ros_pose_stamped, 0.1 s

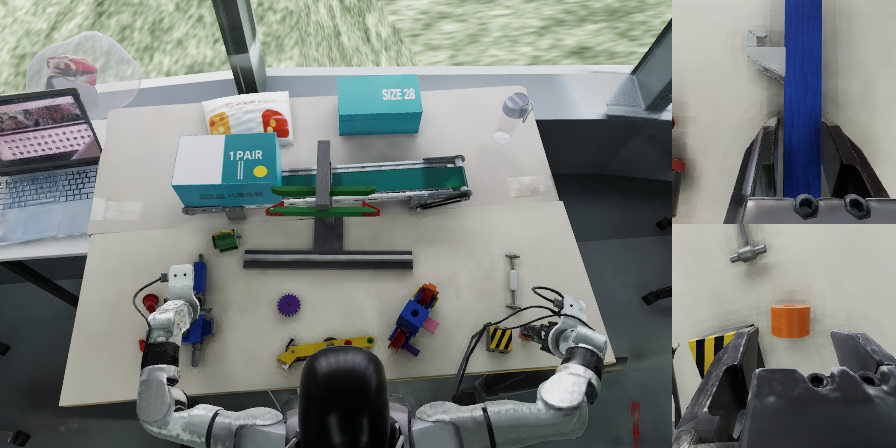R 196 -402 41, 33 13 -94, -36 -90 -25, 51. L 315 331 19, 49 3 -87, 6 -100 0, 24. Camera -30 8 1063, 45 0 -90, -3 -100 -2
right_pose: {position: {x: 0.1957, y: -0.4018, z: 0.0408}, orientation: {x: -0.963, y: 0.202, z: -0.148, w: 0.100}}
right_gripper: {position: 0.0513}
left_pose: {position: {x: 0.3147, y: 0.3311, z: 0.0192}, orientation: {x: -0.966, y: -0.027, z: -0.256, w: 0.006}}
left_gripper: {position: 0.0239}

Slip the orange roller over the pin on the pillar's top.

right_pose: {position: {x: 0.1995, y: -0.3983, z: 0.0294}, orientation: {x: -0.963, y: 0.203, z: -0.147, w: 0.103}}
right_gripper: {position: 0.0523}
left_pose: {position: {x: 0.3162, y: 0.3416, z: 0.0271}, orientation: {x: -0.963, y: -0.037, z: -0.266, w: 0.018}}
left_gripper: {position: 0.0000}
